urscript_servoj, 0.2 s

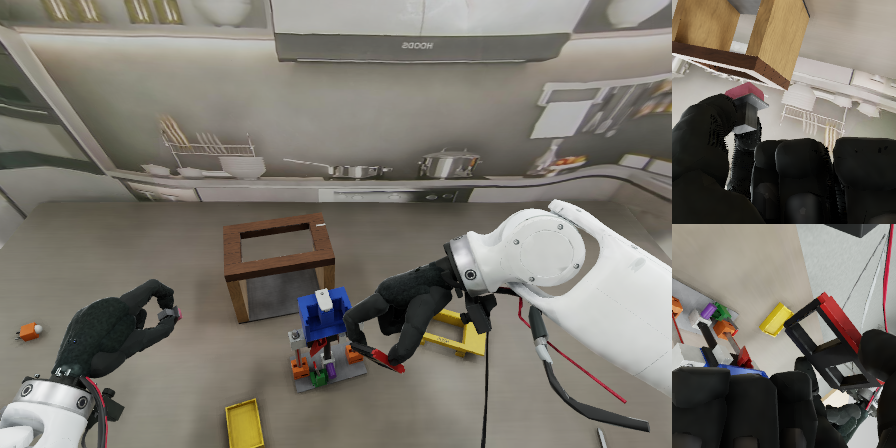R joints -46 -43 38 -94 8 -26 59, 347 -65 226, -82 35 -45, -56 -67 50, 40, tips -27 -124 181, -23 -177 181, -15 -132 119, 0 -126 108, 13 -127 98. L joints 107 -15 -56 -121 7 23 49, 404 233 219, 50 -79 -34, 86 48 16, 9, tips -3 147 184, -5 164 178, -9 142 118, 2 139 106, 16 129 87. Camera 96 -6 694, 72 1 -69, 3 -100 1
servoj([-0.8007, -0.7504, 0.6596, -1.6400, 0.1464, -0.4549, 1.0258]) # right
rq_move(149) # right
set_thumb([-0.027, -0.124, 0.181]) # right
set_index([-0.023, -0.177, 0.181]) # right
set_middle([-0.015, -0.132, 0.119]) # right
set_ring([0.000, -0.126, 0.108]) # right
set_little([0.013, -0.127, 0.098]) # right
servoj([1.8734, -0.2671, -0.9847, -2.1147, 0.1306, 0.4096, 0.8545]) # left
rq_move(233) # left
set_thumb([-0.003, 0.147, 0.184]) # left
set_index([-0.005, 0.164, 0.178]) # left
set_middle([-0.009, 0.142, 0.118]) # left
set_ring([0.002, 0.139, 0.106]) # left
set_little([0.016, 0.129, 0.087]) # left

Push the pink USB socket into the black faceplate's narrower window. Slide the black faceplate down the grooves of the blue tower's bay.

servoj([-0.7692, -0.8185, 0.6482, -1.6012, 0.2081, -0.3818, 1.0653]) # right
rq_move(167) # right
set_thumb([-0.027, -0.123, 0.181]) # right
servoj([1.9357, -0.2602, -1.0079, -2.1507, 0.1606, 0.4009, 0.9230]) # left
rq_move(255) # left
